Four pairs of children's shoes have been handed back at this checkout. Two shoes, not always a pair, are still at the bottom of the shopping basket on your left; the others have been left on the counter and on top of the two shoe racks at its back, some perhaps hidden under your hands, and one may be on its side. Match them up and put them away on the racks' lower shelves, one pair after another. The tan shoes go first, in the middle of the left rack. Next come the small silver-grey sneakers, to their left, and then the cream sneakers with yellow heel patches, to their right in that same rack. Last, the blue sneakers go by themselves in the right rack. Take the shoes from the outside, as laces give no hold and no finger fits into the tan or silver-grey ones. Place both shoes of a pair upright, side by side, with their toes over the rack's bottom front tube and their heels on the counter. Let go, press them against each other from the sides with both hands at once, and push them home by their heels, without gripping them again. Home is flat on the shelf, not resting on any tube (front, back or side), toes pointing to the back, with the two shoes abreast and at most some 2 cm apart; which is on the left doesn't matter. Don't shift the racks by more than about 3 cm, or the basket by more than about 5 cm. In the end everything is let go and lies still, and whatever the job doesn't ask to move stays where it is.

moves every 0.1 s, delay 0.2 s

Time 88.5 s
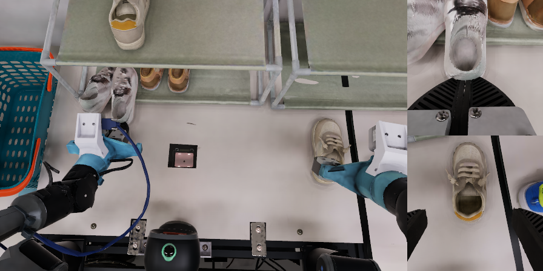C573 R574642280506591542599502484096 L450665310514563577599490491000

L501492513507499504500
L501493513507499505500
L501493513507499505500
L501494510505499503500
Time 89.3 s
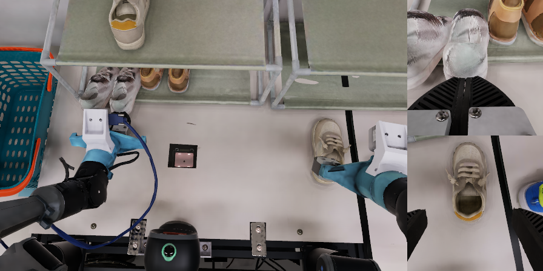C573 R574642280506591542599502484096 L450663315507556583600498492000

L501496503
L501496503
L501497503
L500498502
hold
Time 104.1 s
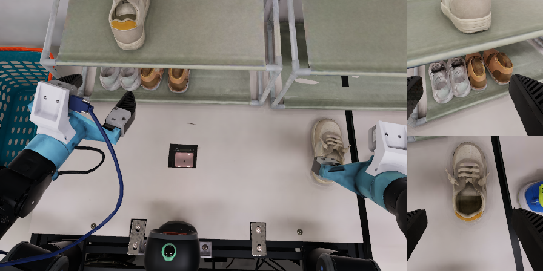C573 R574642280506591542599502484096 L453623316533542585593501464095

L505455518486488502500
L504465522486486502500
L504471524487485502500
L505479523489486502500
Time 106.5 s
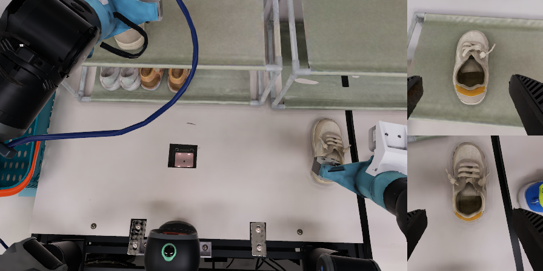C573 R574642280506591542599502484096 L464596338499568573600499503095

hold
hold
hold
R501508509 L500509506497501500500
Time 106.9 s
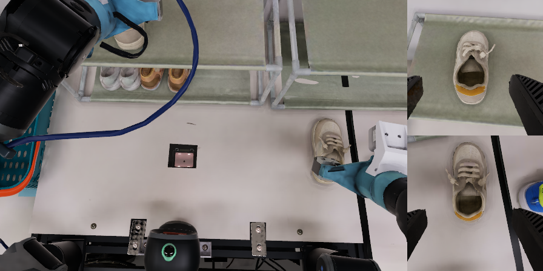C573 R574642280506591542599502484096 L464596338498568573600499503095

R502517518 L500519513493502499500
R502524523 L500527519491503499500
R503529524 L499532521490503499500
R503532522 L500532522491502500500
R503533520 L501530522492502499500
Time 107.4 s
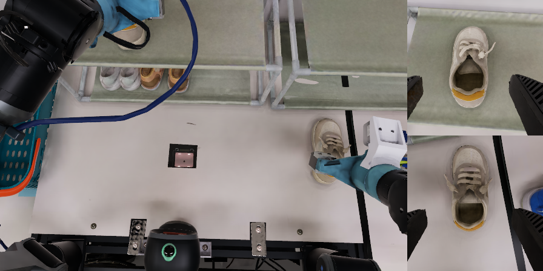C573 R575647284505591542599502484096 L464601342500573569600498502095

R503532518 L501528521493502499500
R503531516 L500526520494501499500
R503527515 L499523519495501499500
R502525513 L499521518496501499500
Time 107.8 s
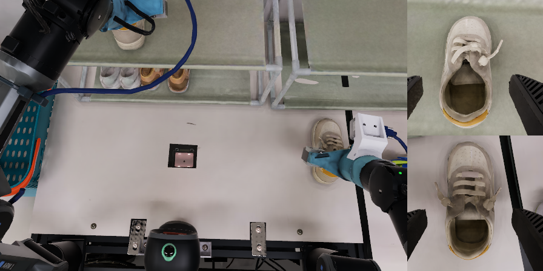C573 R575659289505591541599502484096 L464611348500579561600499501095

R501516509501499499460 L499514512497501499460
R501508505501499499460 L500507507499501499460
R501503503500500499460 L500502503500501499460
R501503502500500499460 L500500502500500499460
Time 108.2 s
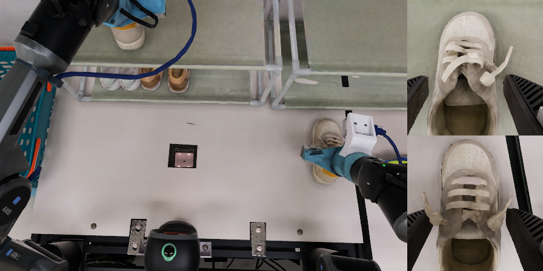C573 R576665292505591541599502484073 L464617353500582557600499501073

R500503502500500500460 L500500502500500499460
R500503502500500500460 L500500502500500498460
R500491502 L499489500503500498490
R500480502 L499478497505500498490
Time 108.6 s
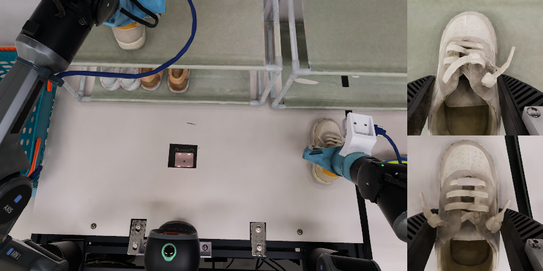C573 R576666292506591542599501484064 L464617353501582557600499501064

R500470502 L498468495507500497490
R500463503 L497460493509500497490
R500472503 L497467494508500498490
R500484502 L498477497506500498490
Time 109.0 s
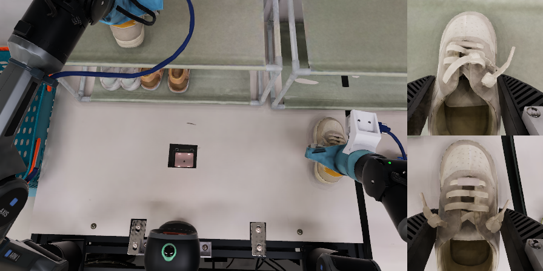C573 R576661292506591540599501484064 L464614352502581559600497501064

R500492502 L498486499504500499490
R500494503 L499490500
R500493504 L499491500
R500493504 L499491500
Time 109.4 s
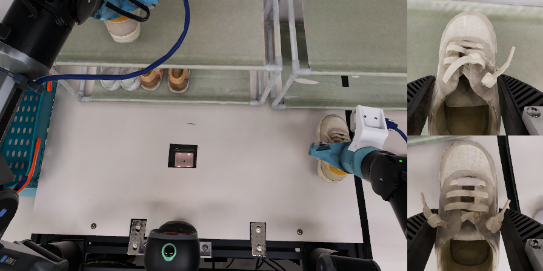C573 R576657292506592540599501484064 L463609351503578562600495501064

R500494503 L499492500
R500496502 L500494501
L500497501
hold
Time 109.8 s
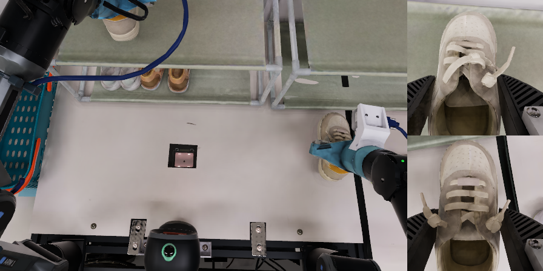C573 R576656293506591541599501484064 L463607351504577564600495501064

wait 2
R486498500499500501490
R472497500498499501490
R462497499497498501490
R461497497496498500490
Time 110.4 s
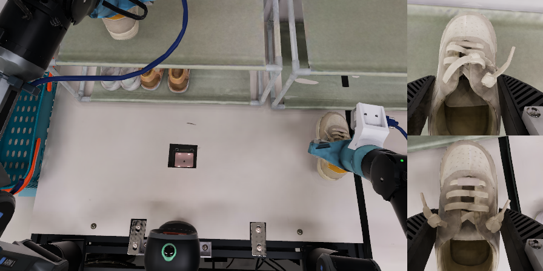C573 R574655293505591541599502484064 L463606351504577564600495501064

R461499495496497499490
R462501493495496497490
R462503493495494496490
R463503493496494495490
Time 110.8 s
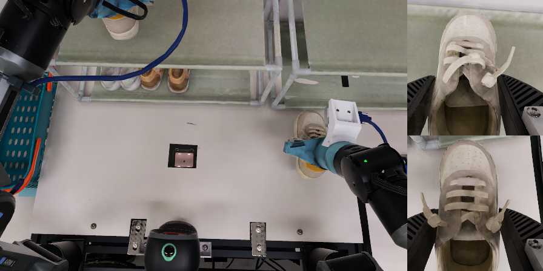C573 R560653293502592539599502489064 L463606351504577564600495501064

R463502494498494494490
R463502495500495493490
R464502499502496494490
R465502502504497495490
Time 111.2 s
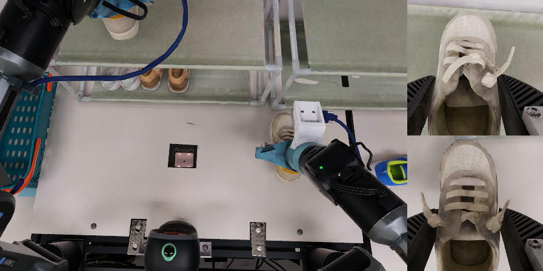C573 R546652291503593537600498497064 L463606351504577564600495501064

R466502507506498497490
R466502512508499499490
R470504519509501502490
R472506525509502504490
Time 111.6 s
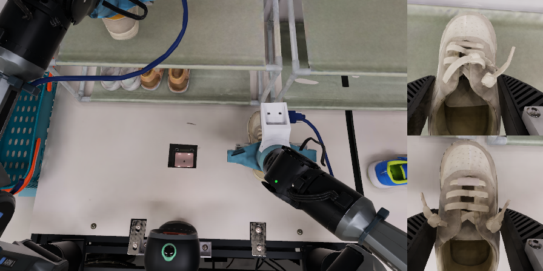C573 R534652292505591541600495501064 L463606351504577564600495501064

R478511530508501505490
R483515532507501505490
R490520530505500503490 L512498492500503501490
R495523528503500502490 L525496485501507501490
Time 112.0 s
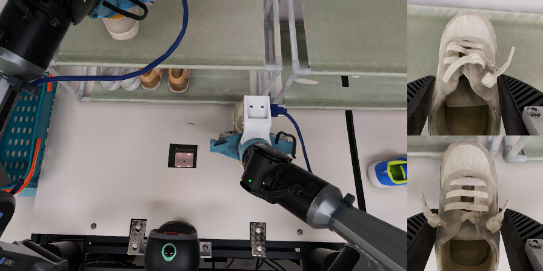C573 R526654300502587549600499498064 L463606351504577564600495501064

R498523522 L532495478501509501490
R499522517 L533496475501509500490
R499514510 L531496474501508499490
R499509505 L529497474501507498490
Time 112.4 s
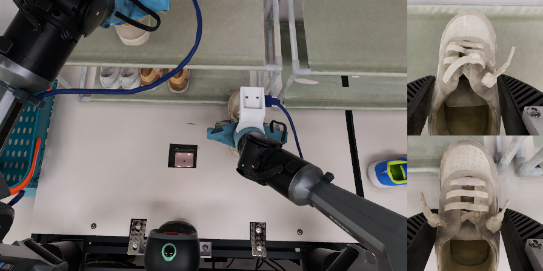C573 R524661309500585552600501498064 L471605346508576564600496493064

R499505501500499499516 L528497472500506498490
R500504500500499499516 L527498471500506498490
R500504500500499499513 L525499469499505497490
R500505500 L523500468499505497490
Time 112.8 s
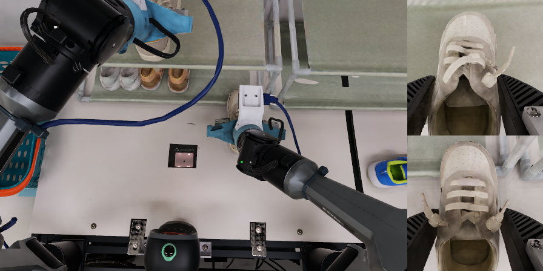C573 R524663310500585553600502498071 L481603337515575564599494484064

R500491494 L521501468499505497490
R501476488 L520502467499504497490
R502477489 L513502478499503498490
R505473487500499500500 L513503477498502497490
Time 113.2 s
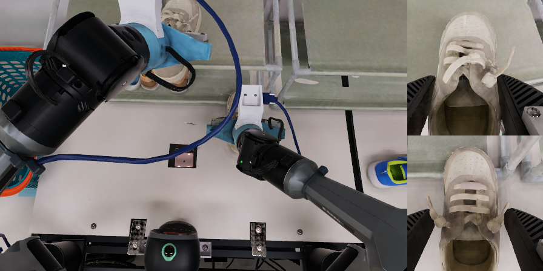C573 R524661310499585553600502499078 L489603325522575562597490478064

R508472485500498501500 L513504473498502497490
R514473488503495503460 L515508466498503496490
R519478492506493505460 L516509464497503496490
R527488499510492506460 L514512464497502496490
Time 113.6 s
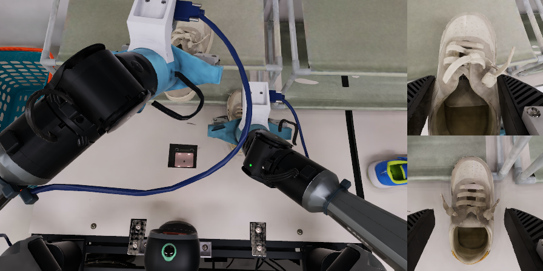C573 R524651308496584555600505500072 L494603316526575560596486475064

R528493506514491508460 L512514465497500497490
R526500507516489508467 L509519466497499497490
R523503506518488508485 L508522468496498497490
R516507502517486509500 L505527473497496497490
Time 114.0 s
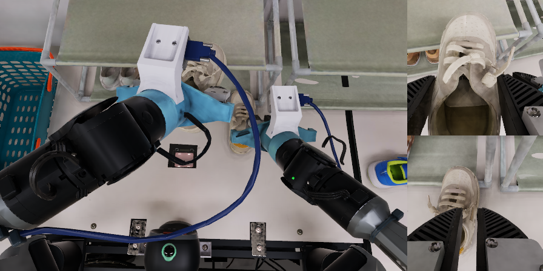C573 R533648307486577563599512508008 L499607303531576557594481473064

R510509498516485510500 L504530476497495498490
R504507496516486511500 L502535483498493499490
R502503497517487511500 L501538489499492500490
R500500498512491508500 L499539497500491501490
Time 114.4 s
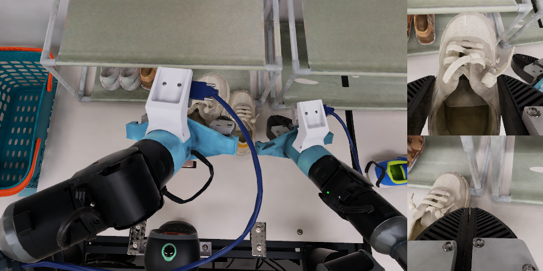C573 R540651308470563572595519524000 L501615294532577556595477478064

R498498499507495504500 L498541503501491502490
R498499499503497501500 L497544509501491504490
R499502498 L497545512502492505490
R500503498 L495545515502492505490
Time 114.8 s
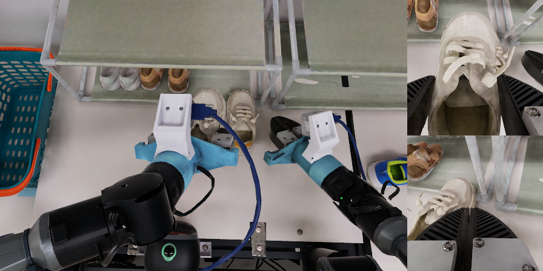C573 R540651308458550576591523535000 L501627292527576559596476487064

R499503497 L494544516502493506490
R500502498 L492542519502493506490
L491542521502493506490
L489540524501494506490
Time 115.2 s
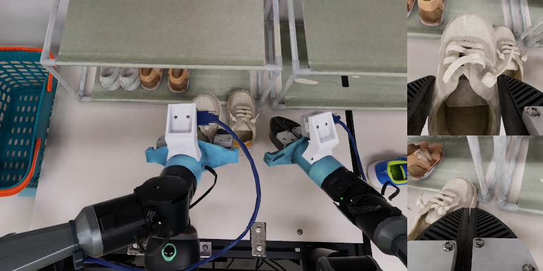C573 R540651308457550575591523536000 L501640296520576562598480493064

L489539526501495505490
L490535527501497505490
L490532526500497504490
L490529522500498504490
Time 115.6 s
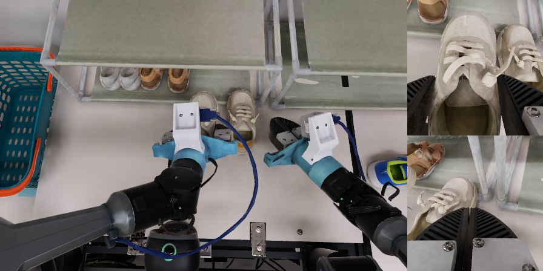C573 R540652307457550575590523536000 L501651303515575564598482497064

L490527518500498504490
L491519511500498504490
L490512506500498504490
L489508504500498503516
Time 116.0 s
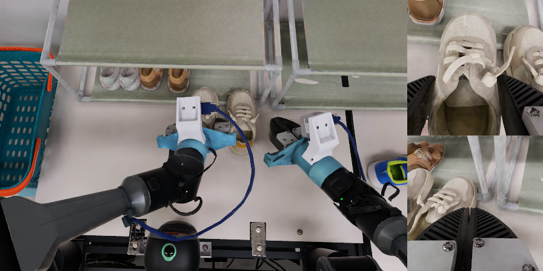C573 R540652307457550575590523536000 L501659309516575564598482497064

L489507503500498503516
L489507503499498504514
L488507503499497504500
L489507502499497504500
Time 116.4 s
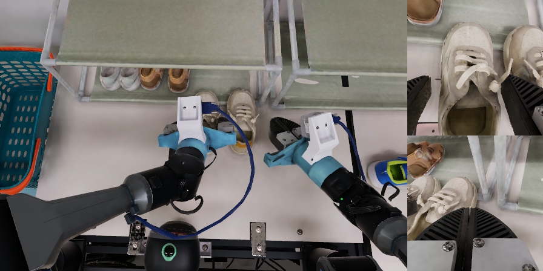C573 R540652307457550575590523536000 L502660309516574565598482496078

L491507501499498503500
L493505500499498503500
L495504499
L495503500
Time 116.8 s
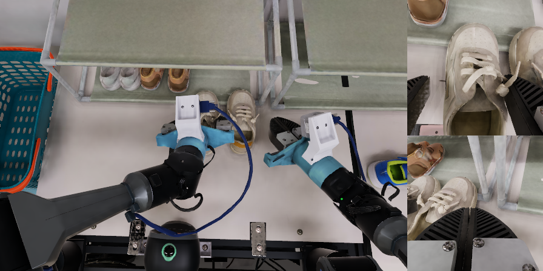C573 R540652307457550575590523536000 L500660310514575565599483498079

L496489493
L495475486
L497474487
L501469485501503499500
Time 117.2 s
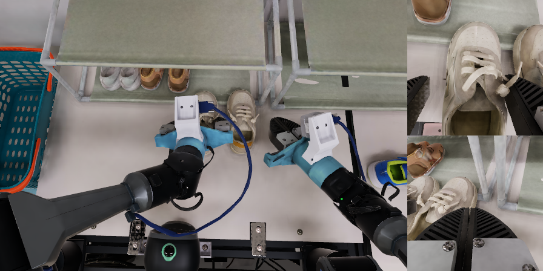C573 R540652307457550575590523536000 L498660309512576564599486499079

L504466484501505499500
L503468487501510501460
L502472491500514503460
L498479498500518505460
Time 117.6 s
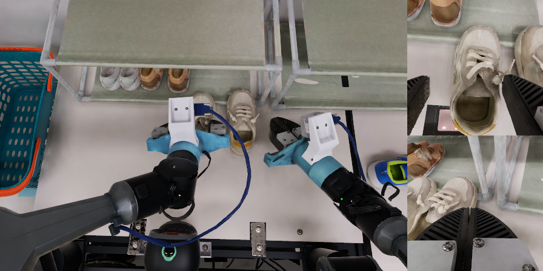C573 R540652307457550575590523536000 L495653305510577563599489498073

L494485503500520506460
L489490507500522507465
L487493509500523506482
L488495508500523505500
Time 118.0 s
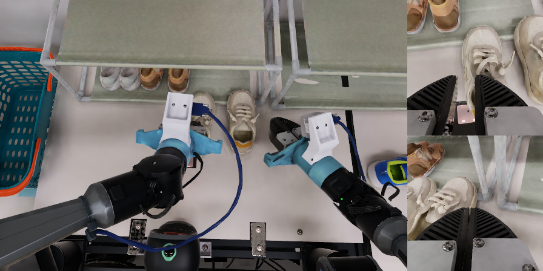C573 R540652307457550575590523536000 L491648304512579560598499481009

L491496508501520504500
L495496507502517502500
L498496506503514500500
L501495505503512499500
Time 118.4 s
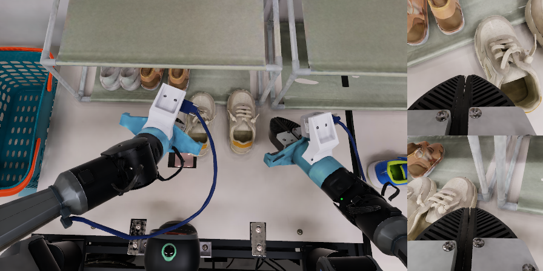C573 R540652307457550575590523536000 L483650306516583554591509460000

L503495504503510498500
L504494504503509498500
L504494505503508498500
L503494505503508498500
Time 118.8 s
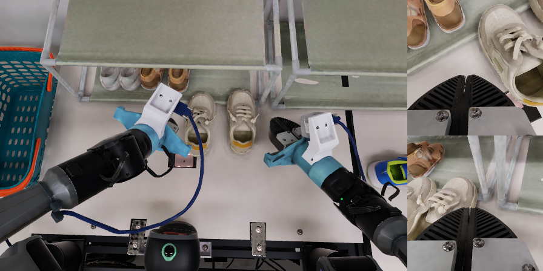C573 R540652307457550575590523536000 L480652307518584551586512450000

L505493504504507497500
L507491504504505496500
L509490504504503495500
L510489504503502495500
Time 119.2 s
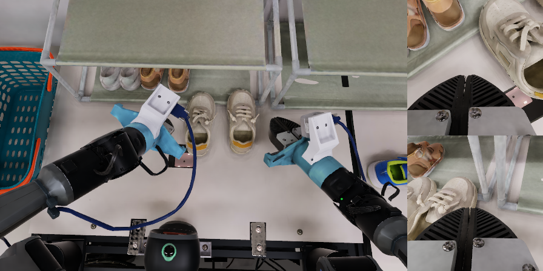C573 R540652307457550575590523536000 L478654307519585550581515444000

L510489504503501495500
L510489504503501495500
L509489504503501496500
L507492503503501497500
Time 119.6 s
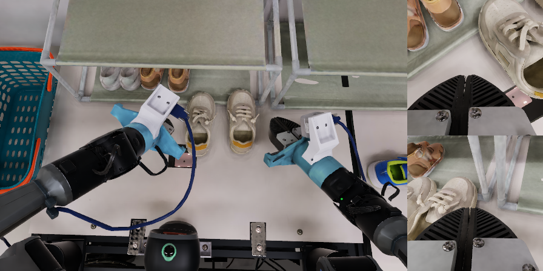C573 R540652307457550575590523536000 L478653307520584550581514443000

L505494502
L503496502
L501498501
hold
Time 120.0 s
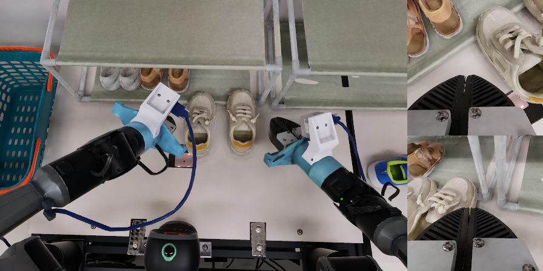C573 R540652307457550575590523536000 L479652308523583552581513443000

hold
hold
hold
R497508504500503501500 L502509502
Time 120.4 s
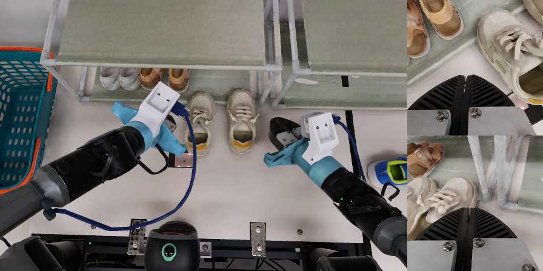C573 R540652307457550575590523536000 L479651309523582552582513444000

R495515508500506502500 L504519504
R495521512500508501500 L505527505
R498522515501510501500 L504535504
R499522514502510499500 L503534502
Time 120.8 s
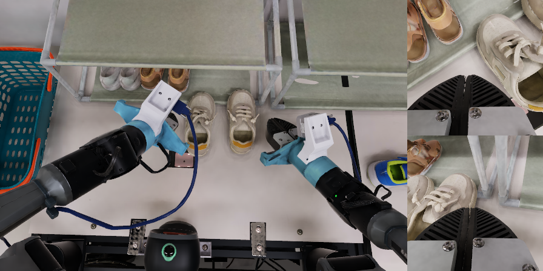C573 R539656308459551576591525533000 L481652310524581554582513444000

R499521513502510498500 L503531501
R496515510502508498500 L505525499
R493509508502506499500 L507521498
R488502507503503499500 L509515497
